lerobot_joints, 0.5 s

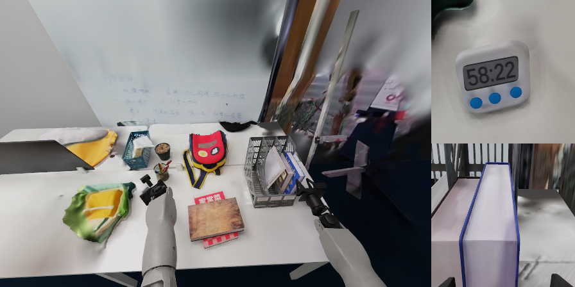R joints 5 -22 1 82 -22 12 8, 635 -374 220, 100 9 -1, 9 -100 0, 51. L joints 14 -4 17 -66 17 23 -37, 657 426 93, 49 56 -66, 76 -65 1, 88. Torso joints -146. Base. Camera 159 59 913, 74 0 -67, 0 -100 0
{"right_j1.pos": 5.4, "right_j2.pos": -22.0, "right_j3.pos": 0.5, "right_j4.pos": 82.2, "right_j5.pos": -22.5, "right_j6.pos": 12.2, "right_j7.pos": 7.7, "right_grip.pos": 57, "left_j1.pos": 14.3, "left_j2.pos": -3.7, "left_j3.pos": 17.2, "left_j4.pos": -66.1, "left_j5.pos": 17.3, "left_j6.pos": 22.6, "left_j7.pos": -37.4, "left_grip.pos": 98, "t1.pos": -145.9, "forward.pos": 0.0, "left.pos": 0.0, "turn_left.pos": 0.0}

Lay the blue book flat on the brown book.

{"right_j1.pos": 0.7, "right_j2.pos": -21.4, "right_j3.pos": 1.6, "right_j4.pos": 78.2, "right_j5.pos": -22.1, "right_j6.pos": 12.3, "right_j7.pos": 8.1, "right_grip.pos": 54, "left_j1.pos": 14.3, "left_j2.pos": -3.7, "left_j3.pos": 17.2, "left_j4.pos": -66.1, "left_j5.pos": 17.3, "left_j6.pos": 22.6, "left_j7.pos": -37.4, "left_grip.pos": 100, "t1.pos": -145.9, "forward.pos": 0.0, "left.pos": 0.0, "turn_left.pos": 0.0}
